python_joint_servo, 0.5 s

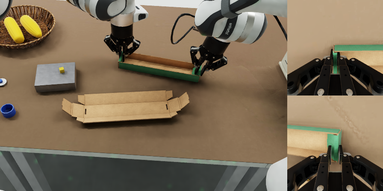R joints 11 5 2 -136 19 143 9, 493 -224 34, 3 22 -98, -15 -96 -22, 18. L joints -15 30 -21 -101 14 127 -27, 565 56 16, 1 1 -100, -20 -98 -1, 9. Camera -246 -17 721, 66 -1 -75, 3 -100 4
right.servo_j([0.200, 0.088, 0.037, -2.372, 0.323, 2.492, 0.159])
right.gripper.move(0.018)
left.servo_j([-0.256, 0.517, -0.375, -1.770, 0.241, 2.216, -0.478])
left.gripper.move(0.009)

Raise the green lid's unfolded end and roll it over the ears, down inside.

right.servo_j([0.297, 0.194, 0.001, -2.254, -0.012, 2.414, 0.503])
left.gripper.move(0.000)
